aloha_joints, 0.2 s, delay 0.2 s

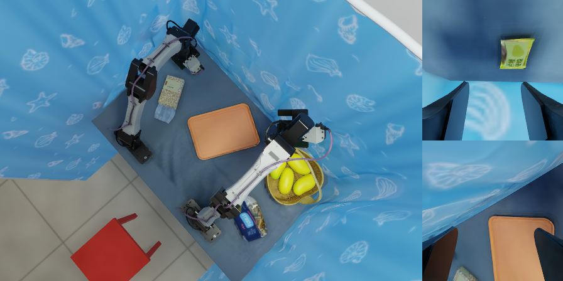R joints 4 115 127 -60 -1 46, 500 -168 276, 66 6 -75, -48 -73 -49, 86. L joints 16 131 108 -63 -3 107, 439 404 48, 5 7 -100, -100 1 -5, 58. Camera 137 -149 1356, 10 11 -99, 74 -67 0
[0.282, 2.288, 1.889, -1.102, -0.052, 1.871, 0.66, 0.064, 2.013, 2.210, -1.046, -0.020, 0.803, 0.99]

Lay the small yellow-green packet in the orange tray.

[0.295, 2.306, 1.902, -1.181, -0.010, 1.872, 0.67, 0.064, 2.018, 2.225, -1.052, -0.021, 0.805, 1.00]
